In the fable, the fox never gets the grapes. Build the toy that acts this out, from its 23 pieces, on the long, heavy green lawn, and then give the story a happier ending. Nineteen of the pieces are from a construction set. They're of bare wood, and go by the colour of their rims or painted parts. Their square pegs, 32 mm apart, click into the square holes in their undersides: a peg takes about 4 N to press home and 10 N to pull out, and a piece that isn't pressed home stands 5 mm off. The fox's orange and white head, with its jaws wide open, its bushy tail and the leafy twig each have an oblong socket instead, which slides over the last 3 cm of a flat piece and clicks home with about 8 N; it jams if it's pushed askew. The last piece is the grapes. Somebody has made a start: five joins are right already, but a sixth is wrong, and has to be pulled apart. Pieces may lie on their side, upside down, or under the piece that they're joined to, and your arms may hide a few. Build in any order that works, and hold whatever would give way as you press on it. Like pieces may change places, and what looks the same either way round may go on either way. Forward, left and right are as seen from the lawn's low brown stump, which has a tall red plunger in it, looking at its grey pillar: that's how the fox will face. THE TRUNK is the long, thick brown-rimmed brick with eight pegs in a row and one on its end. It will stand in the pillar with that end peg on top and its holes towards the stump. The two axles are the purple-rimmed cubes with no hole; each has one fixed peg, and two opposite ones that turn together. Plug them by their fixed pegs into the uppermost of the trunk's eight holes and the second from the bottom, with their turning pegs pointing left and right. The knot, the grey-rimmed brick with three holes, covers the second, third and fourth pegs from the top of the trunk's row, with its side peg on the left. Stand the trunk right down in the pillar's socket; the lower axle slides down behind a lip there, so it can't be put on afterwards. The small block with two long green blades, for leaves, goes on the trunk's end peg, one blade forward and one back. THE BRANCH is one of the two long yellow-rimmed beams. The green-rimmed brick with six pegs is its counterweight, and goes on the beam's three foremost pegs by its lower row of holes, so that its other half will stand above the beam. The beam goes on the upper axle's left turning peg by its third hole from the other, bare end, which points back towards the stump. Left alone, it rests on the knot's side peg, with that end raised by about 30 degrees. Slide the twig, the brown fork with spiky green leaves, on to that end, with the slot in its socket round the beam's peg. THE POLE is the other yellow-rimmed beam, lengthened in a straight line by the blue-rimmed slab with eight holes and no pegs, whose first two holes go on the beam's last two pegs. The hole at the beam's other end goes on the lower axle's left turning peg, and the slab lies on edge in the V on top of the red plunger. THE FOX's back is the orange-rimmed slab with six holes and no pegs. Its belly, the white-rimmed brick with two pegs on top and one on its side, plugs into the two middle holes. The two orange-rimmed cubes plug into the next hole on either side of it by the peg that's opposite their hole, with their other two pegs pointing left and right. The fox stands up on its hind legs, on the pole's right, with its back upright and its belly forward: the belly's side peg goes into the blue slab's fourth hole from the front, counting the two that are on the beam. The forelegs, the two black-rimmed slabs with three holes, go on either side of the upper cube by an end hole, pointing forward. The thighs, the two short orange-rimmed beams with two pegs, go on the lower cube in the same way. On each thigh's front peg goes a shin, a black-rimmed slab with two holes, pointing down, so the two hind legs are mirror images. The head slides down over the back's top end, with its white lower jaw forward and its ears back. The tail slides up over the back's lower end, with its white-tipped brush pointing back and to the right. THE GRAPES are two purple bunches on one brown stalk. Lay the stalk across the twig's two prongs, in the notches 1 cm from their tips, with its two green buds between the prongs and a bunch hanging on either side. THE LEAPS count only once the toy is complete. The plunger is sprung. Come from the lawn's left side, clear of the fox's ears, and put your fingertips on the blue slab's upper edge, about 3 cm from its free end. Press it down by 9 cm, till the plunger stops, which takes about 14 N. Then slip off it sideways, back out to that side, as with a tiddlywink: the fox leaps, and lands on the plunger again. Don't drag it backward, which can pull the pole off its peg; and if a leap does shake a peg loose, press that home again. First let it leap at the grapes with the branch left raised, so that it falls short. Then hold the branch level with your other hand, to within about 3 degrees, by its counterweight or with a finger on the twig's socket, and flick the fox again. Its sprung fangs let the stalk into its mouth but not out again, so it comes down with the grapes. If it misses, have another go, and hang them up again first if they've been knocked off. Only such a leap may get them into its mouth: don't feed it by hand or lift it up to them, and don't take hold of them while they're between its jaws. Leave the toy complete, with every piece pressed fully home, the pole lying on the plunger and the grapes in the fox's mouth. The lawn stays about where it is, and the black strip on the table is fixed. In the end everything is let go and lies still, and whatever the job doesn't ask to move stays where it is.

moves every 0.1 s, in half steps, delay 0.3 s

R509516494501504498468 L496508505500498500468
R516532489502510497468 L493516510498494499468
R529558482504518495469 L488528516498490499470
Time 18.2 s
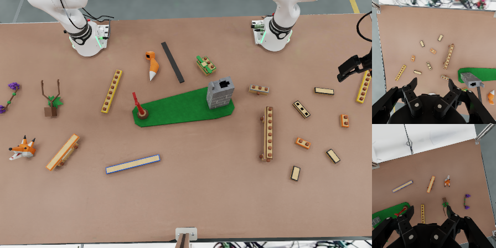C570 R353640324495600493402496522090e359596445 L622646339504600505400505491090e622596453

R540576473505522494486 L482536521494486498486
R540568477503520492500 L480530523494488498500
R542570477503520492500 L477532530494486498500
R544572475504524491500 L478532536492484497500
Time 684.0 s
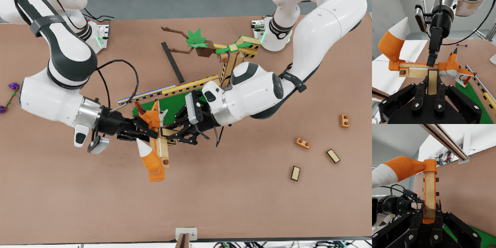C570 R474671302578561485437577487031e367611416 L483674307419557485487508599031e618632402

R528472513502498491490 L494524521502506497490
R522478511500498493490 L497518518502506497490
R519482512501498496490 L498512516501506498490
R514488511 L499508514
R510492510 L502502511
R507496510501498498490 L503498510500504500490
R503500510 L504492508
R503500510 L504492508
R503500510 L504494508
R503500510 L504494508
R503500510 L504494508
R503500510 L504494508
R503500510 L504494508
R503500510 L504494508
R503500510 L504494508
R503500510 L504494508
R503500510 L504494508
R503500510 L504494508
R503500510 L504494508
R503500510 L504494508
R503500510 L504494508500504500515
R503500510 L504494508500504500515
R503500510 L504494508500504500515
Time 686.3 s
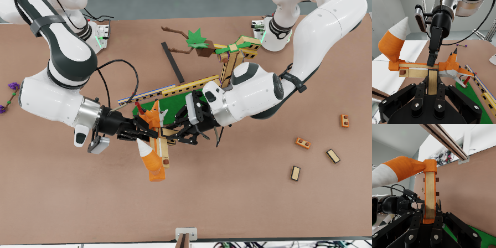C570 R474671302578561485437577486031e367611416 L483674307419557485487508599031e618632402

L504494508500504500508
R489504494 L504494508
R489504494 L503496510
R489504494 L503496510
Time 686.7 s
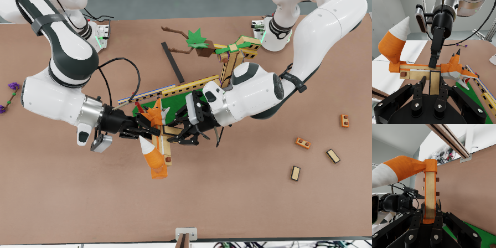C570 R476671304578561487438577486031e368611416 L483674307419557485487508599046e618632402

R489506494 L503496510
R489506494 L503496510
R489506494 L503498510
R489506494 L503498510
R489506494 L512492511
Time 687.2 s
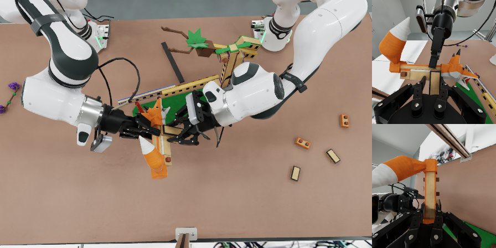C570 R476671304579560487438577486031e368611416 L483673307419557485487508599046e618632402

R488506493 L520484513
R488506493 L535476513
R488506493 L549472514
R491504496 L556474519
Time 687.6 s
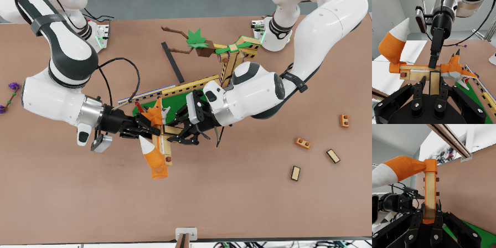C570 R476671304579560487438578486031e368611416 L483673307419557486488508599046e619632402

R494502498 L556478522
L539490524
L525500524
L510508523
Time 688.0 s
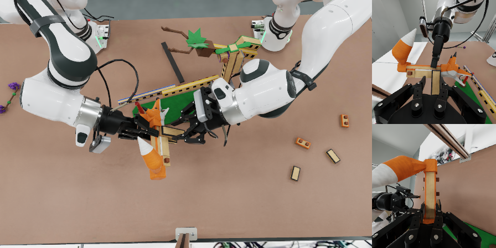C570 R475671303578561487438577486031e367611416 L488667307418555486489508599046e623630403

L506510519
L505510516
L506508515
L508506513
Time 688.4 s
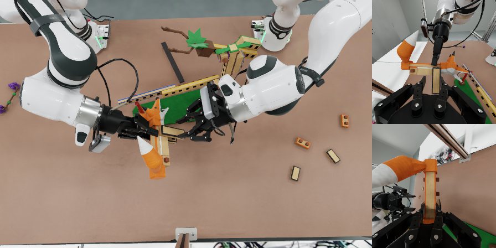C570 R474671303578561487438577486031e367611416 L492666308418556486489508599046e626628404

L508506513
L508506513
L508506513
L508506513
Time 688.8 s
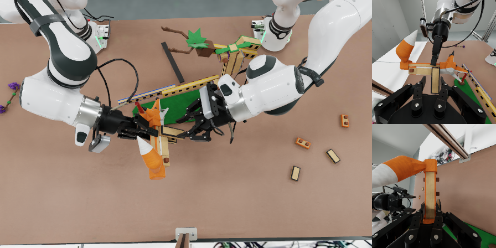C570 R474671303578561486438577486031e367611416 L492666308418556487489508599046e626628405

L507506510
L508504506
L506502502
hold
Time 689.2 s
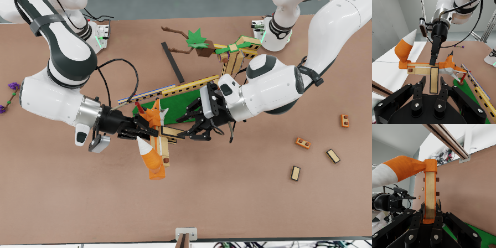C570 R474671303578561486438577486031e367611416 L492666309418556488490507599046e626628405

hold
hold
hold
L501500496
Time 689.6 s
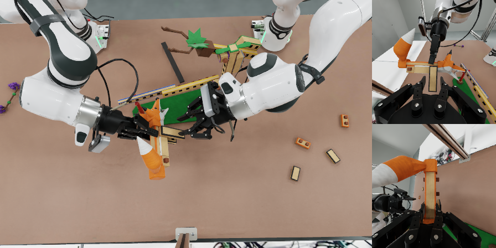C570 R474671303578561486438577486031e367611416 L493667310419557488490507599046e627627406

L501500496
L501500496
hold
hold
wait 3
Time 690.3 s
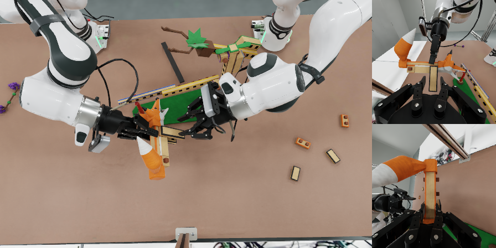C570 R474671303578561486438577486031e367611416 L493667310419557487489507599046e627626406

L514512498502496497512
L532522494506494495512
L554536491511490488510
L573544489515488486500
L566540495517488488500
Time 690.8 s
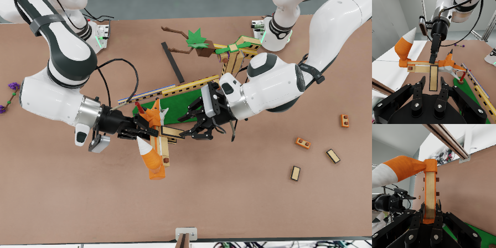C570 R474671303578561486438577486031e367611416 L493667309419557487489507599053e627626406

L570542500519488484500
L573544502522488484500
L576548502523486482500
L559536504518488486500
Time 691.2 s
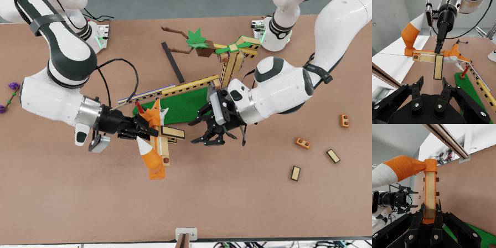C570 R474671303578561486438577486031e367611416 L503673306423561485484504599058e630625408

L562538504518488486500
L565540503521486486500
L573548502522484484500
L559536504520488487500
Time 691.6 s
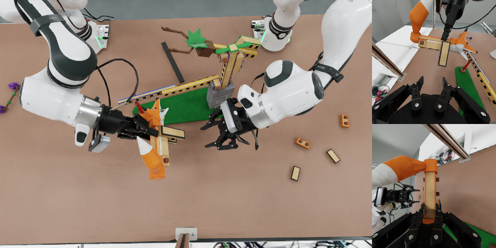C570 R474671303578561486438577486031e367611416 L513680304428568485478499598058e632622410

L562538504518488486500
L565540503519486484500
L573546502520484483500
L559536504518488486500
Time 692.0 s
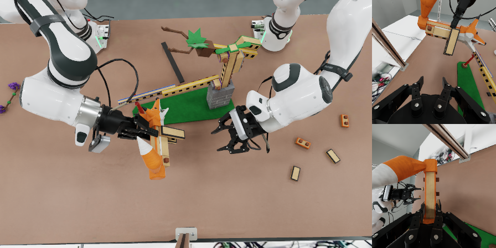C570 R474671303578561486438577486031e367611416 L524687303433573485471494596058e633621411

L562538504518486486500
L565542503518486483500
L573550502519484482500
L558540503518486483500
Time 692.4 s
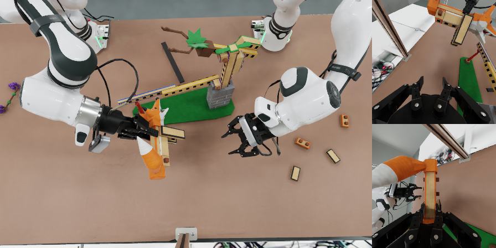C570 R474671303578561486438577486031e367611416 L534693301439578486464489593058e634620413

L560542503516486482500
L564544501517486480500
L574552498517484478500
L561544498513488480500
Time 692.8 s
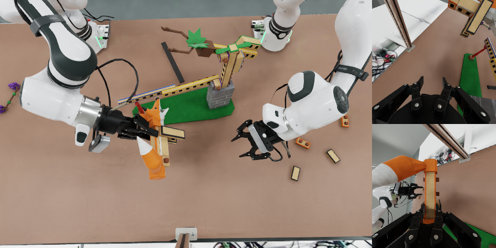C570 R474671303578561486438577486031e367611416 L544699300444582487457485589058e635619413

L560546497513486480500
L562548497514486478500
L571554495515484476500
L557544497513486480500
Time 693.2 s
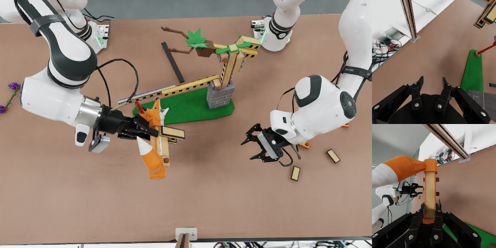C570 R474671303578561486438577486031e367611416 L554705299449585488450482585058e636619413

L558544496513486480500
L562548494514484478500
L570554493515482476500
L554544491513486480500
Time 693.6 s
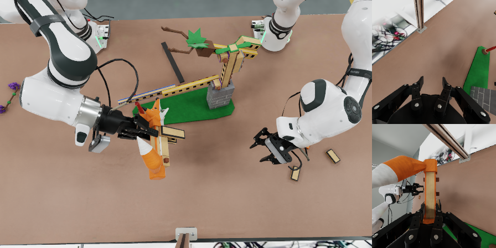C570 R474671303578561486438577486031e367611416 L565712297456589489442481579058e636620413

L556544489513486480500
L560546487514486478500
L568554483515484476500e485526474
L552548484513486480500e485526474
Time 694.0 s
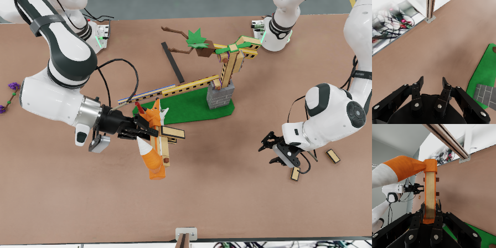C570 R474671303578561486438577486031e367611416 L575718297463592490434482573058e637620413

L553552482512486481500
L555556483513484480500
L564564481514482478500
L549558481512486481500
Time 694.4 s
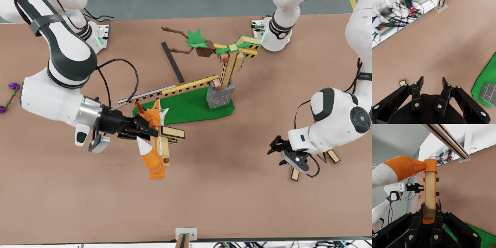C570 R474671303578561486438577486031e367611416 L586723295470595492428483567058e636621412

L551560478512486481500
L556564479512484481500
L567570477514480478500
L552560481512484481500
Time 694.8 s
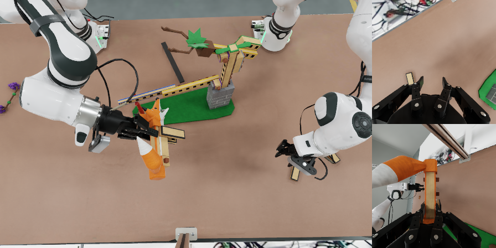C570 R474671303578561486438577486031e367611416 L596729294478597493421486560058e636623410

L553562479512484481500
L556566479511484478500
L564570478512482477500
L550560480510486480500
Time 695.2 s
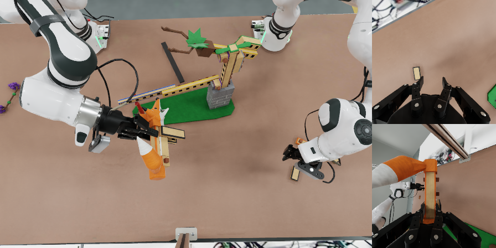C570 R474671303578561486438577486031e367611416 L606735293484599495416489552058e636626408

L540562480509488482500
L533560482509490482500
L531560486509490482500
L525556486508492483500
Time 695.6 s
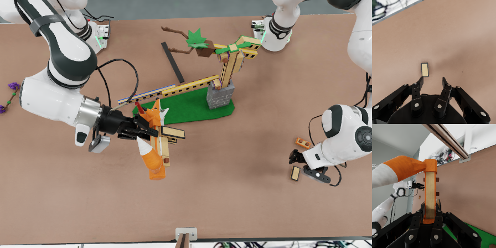C570 R474671303578561486438577486031e367611416 L616742291490599497411493545058e636630405

L518550489508494486500
L513546490507496488500
L507544490507496488500
L506544492507496488500
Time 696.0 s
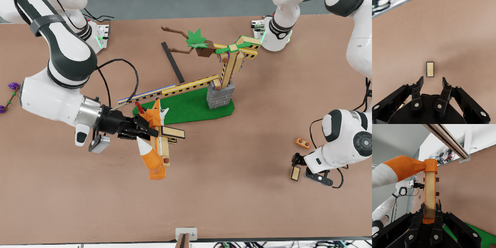C570 R474671303578561486438577486031e367611416 L620746290493600498409495541058e637633403

L503544492505498486500
L503546492505498486500
L502546491504498488500
L500540490504498488500
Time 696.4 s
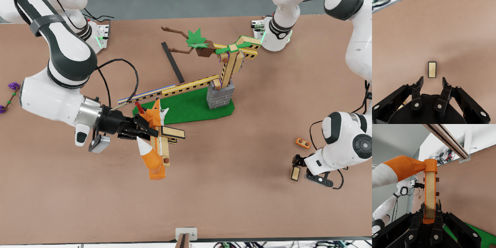C570 R474671303578561486438577486031e367611416 L622749289494600498408495539058e637635402

L500534490503500490500
L498530489503500490500
L498528489503500490500
L498528489503500490500
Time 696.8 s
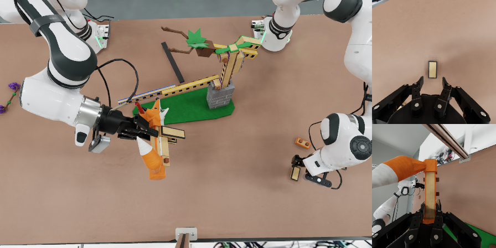C570 R474671303578561486438577486031e367611416 L623752290495600499408496538058e637636401

L498528489503500490500
L497528490503500490500
L497528490503500490500
L497526490504500491500
L502520491503500492500
L503516492502500491500
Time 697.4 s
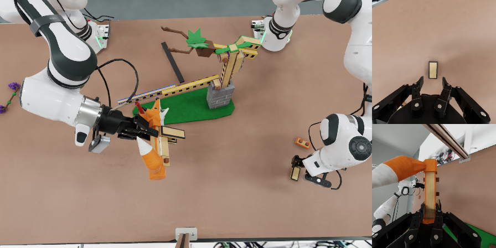C570 R474671303578561486438577486031e367611416 L623753290496600499408496538058e637637400

L506514495502500491500
L505512496502502491500
L504512495503502492500
L504512495503502492500
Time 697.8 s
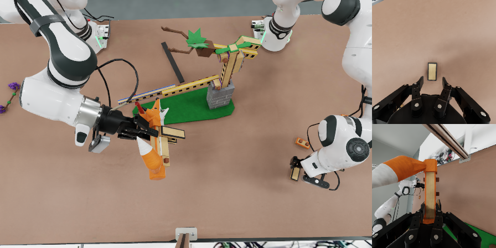C570 R474671303578561486438577486031e367611416 L622754289496600499407496538058e636638400

L504512495503502492500
L502514497503502492500
L502514497503502492500
L500514497503500492500
L500512497502500494500
L501510498502500494500
L501508498
L503508500
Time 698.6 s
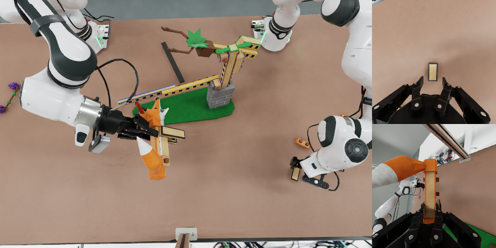C570 R474671303578561486438577486031e367611416 L623755289497600500408498538058e636639399

L501508498
L501508498
L501508498
L501508498
L501508498
L501508498
L500506497
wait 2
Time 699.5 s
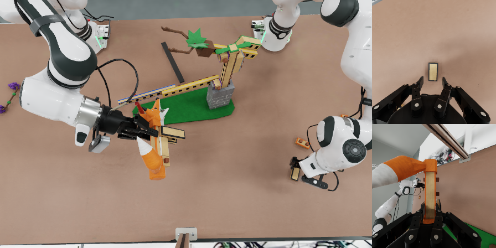C570 R474671303578561486438577486031e367611416 L623755289499600500408499539058e636639399

hold
hold
hold
hold
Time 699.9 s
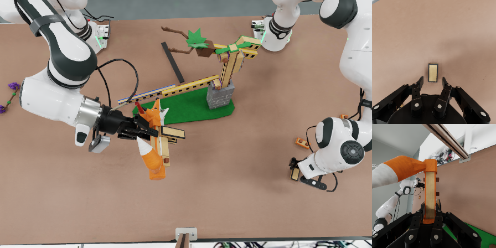C570 R474671303578561486438577486031e367611416 L623756288500600500408500538058e635640398

L502508504
L502518504
L502518504
L500522503
L500522500
L501522498
L501522496
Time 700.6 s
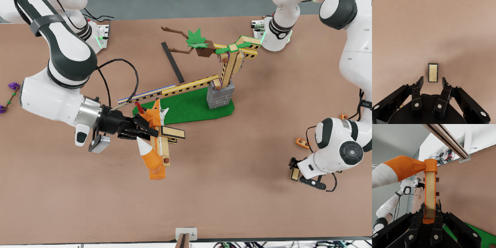C570 R474671303578561486438577486031e367611416 L623757289500600501408500539058e635641398

L500522493
L500522490494500501500
L498518489494500501500
L498512489494500501500
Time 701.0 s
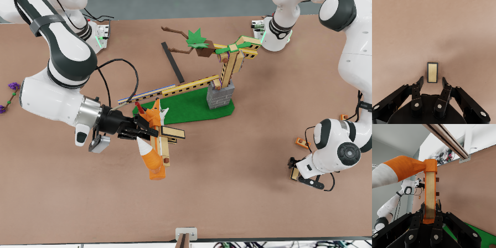C570 R474671303578561486438577486031e367611416 L623760290500600503408499539058e636642398

L498506489494500501500
L498504489494500501500
L498502489494500501500
L500502490
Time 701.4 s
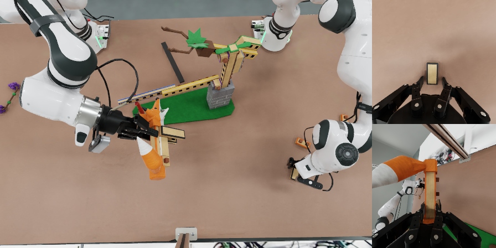C570 R474671303578561486438577486031e367611416 L623763290500600503408499539058e636643397

L500502490
L500502490
L500504490
L499504492
L498504493
L498504496
L498502496
L498502496
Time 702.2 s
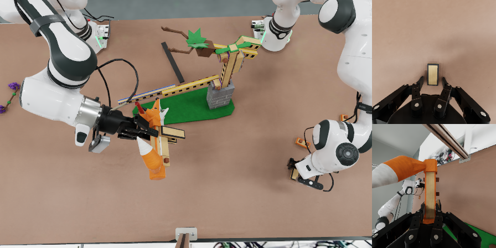C570 R474671303578561486438577486031e367611416 L623762289500600501408499538058e636644397

L498502496
L498502496
L498502496
L500504497
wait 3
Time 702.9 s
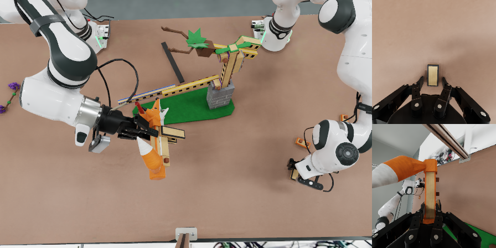C570 R474671303578561486438577486031e367611416 L623762289500600500408500539058e636644397

hold
hold
L500500503500500500460
L499500504500500500460
L499500504500500500460
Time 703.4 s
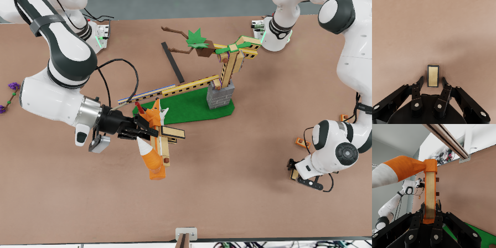C570 R474671303578561486438577486031e367611416 L623763288500600500408500538058e636644397

L498500503500500500460
L499500504500500500469
L499500504500500500469
L499500504500500500469
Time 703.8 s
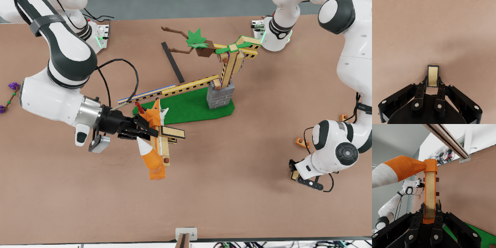C570 R474671303578561486438577486031e367611416 L623763288500600500408500538032e636644397

L499500504
L499500504
L498500506
L498500506
L498500506
L498500506
L498500506
L498500506
L501500506
L501500506
L501500506
L501500506
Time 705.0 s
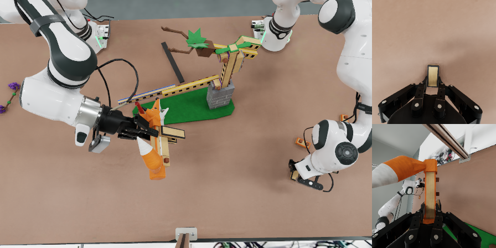C570 R474671303578561486438577486031e367611416 L623763288500600499408500539032e636644397

L501500506
L501500506
L501500506
L501500506
L502500504
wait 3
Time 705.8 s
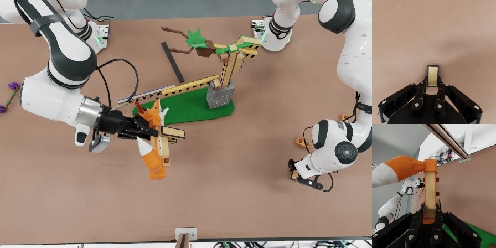C570 R474671303578561486438577486031e367611416 L623763289500600499408500539032e636643397

hold
L502482501
L503464502
L506444515503502500490
L511424526503504500490
L517428550503508500490
L521438568503512500490
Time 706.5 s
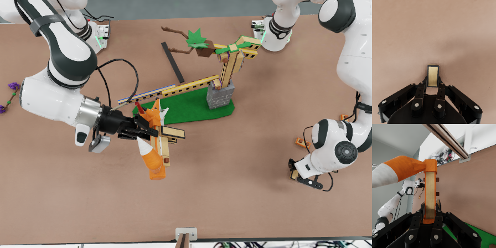C570 R474671303578561486438577486031e367611416 L623762289500600499408500539032e636642398

L524456588503514502490
L525466594502516504490
L524472595499516504490
L524472595499516504490
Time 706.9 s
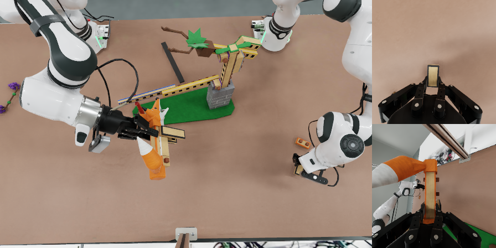C570 R474671303578561486438577486031e367611416 L625755293502600500408502540032e636636401

L514474568499512504490
L513472567496510505490
L511470566495510506490
L505474551495508506490
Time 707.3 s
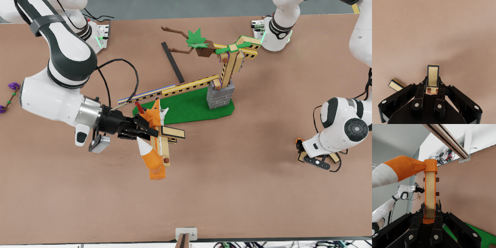C570 R474671303578561486438577486031e367611416 L631753307503600503410501544032e639625409

L510472557495508506490
L508472556494506508490
L506472549494506508490
L504478545494504508490
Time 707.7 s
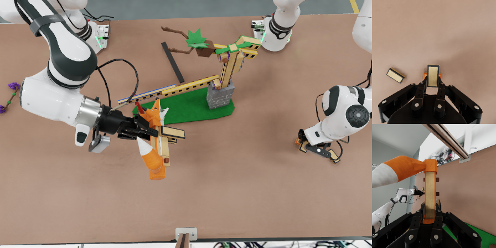C570 R474671303578561486438577486031e367611416 L635752320504600503411502546032e640617417

L501484536494504508490
L498488526493504510490
L497488518494504511490
L494486505496502509490
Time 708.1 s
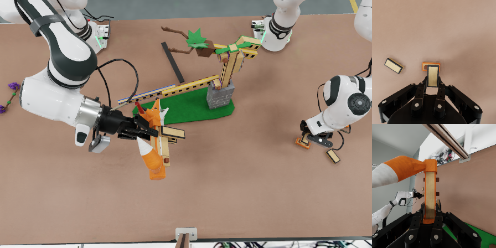C570 R474671303578561486438577486031e367611416 L638751329504600503412502547032e640613422

L491488496494502508490
L488492489494504508490
L488496486494504508490
L491500486495504506490
